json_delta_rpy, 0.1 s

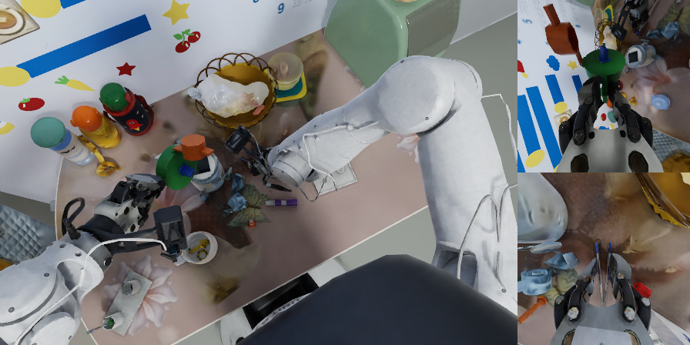R 449 -154 29, 47 21 -86, 36 -93 -3, 21. L 419 72 372, 45 -69 -57, -51 32 -80, 8. Camera 213 -20 914, 22 -14 -97, -54 -84 0

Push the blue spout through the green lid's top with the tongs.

{"right": {"position": {"x": 0.7, "y": -0.1, "z": -2.0}, "grip": 0.16}, "left": {"grip": 0.00}}
